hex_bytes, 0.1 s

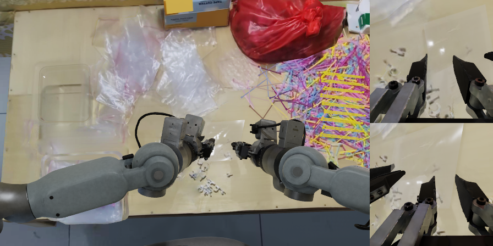R 137 1153 284, -33 86 38, 92 38 -5, 23. L 60 1156 300, 40 83 40, 90 -28 -33, 28. Camera 1178, 0 96 29, 100 0 0

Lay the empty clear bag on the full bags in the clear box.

80A7F87EF800800800C1280F8077F080A812808B34
